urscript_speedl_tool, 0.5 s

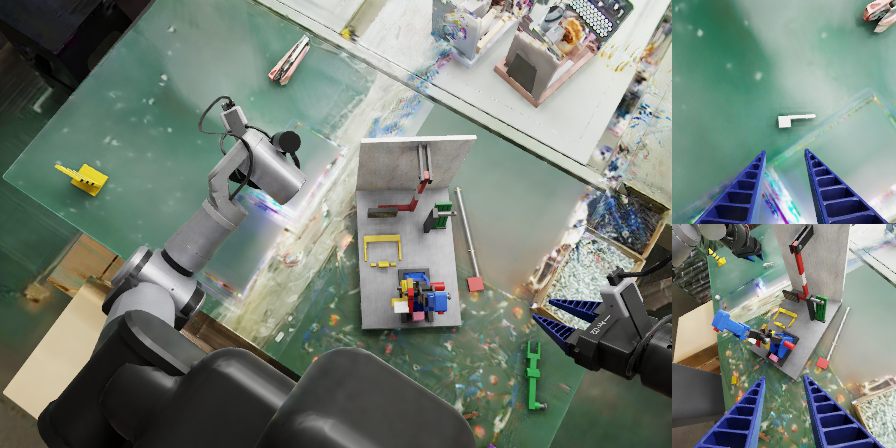R 322 825 103, -61 63 48, 75 28 60, 40. L -178 1054 449, -24 86 45, 89 1 47, 40. Camera 1130, 0 96 28, 100 0 0

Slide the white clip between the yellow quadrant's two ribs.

speedl(in_tool([0.000, 0.000, 0.000, 0.00, 0.00, 0.00]), a=5) # right
rq_move(156) # right
speedl(in_tool([-0.004, 0.002, 0.028, 0.00, -0.01, -0.01]), a=5) # left
rq_move(153) # left
